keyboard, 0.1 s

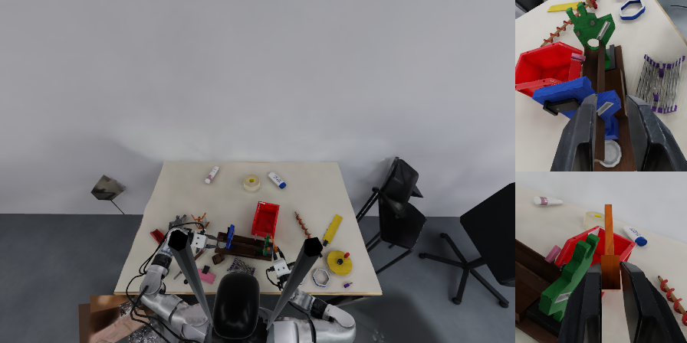R 87 891 328, -25 5 97, 93 -26 25, 12. L -163 865 349, 87 49 4, -18 39 -90, 22. Camera 1061, 1 76 65, 100 -1 0

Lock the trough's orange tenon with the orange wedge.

R> a13 f2 s5 i2 q3 l1 x12 L> d8 f1 s4 i2 e3 j1
